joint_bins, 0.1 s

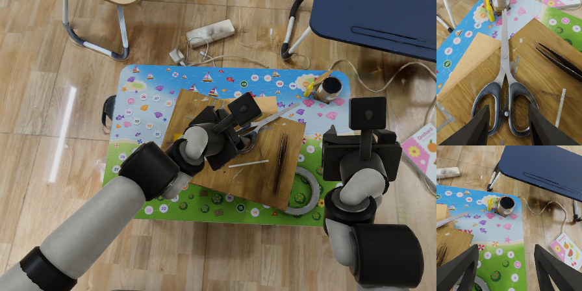R joints 12 20 3 -125 3 55 2, 571 -284 243, 81 -16 -57, -2 -97 24, 54. L joints -21 1 -39 -69 -2 32 -25, 592 -100 153, 39 -59 -71, -85 -52 -4, 37. Torso joints 305. Base. Camera 380 -68 732, 31 1 -95, 4 -100 0

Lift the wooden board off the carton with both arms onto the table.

142 126 127 126 117 105 128 126 130 137 127 112 138 134 130 126 128 128 128 128
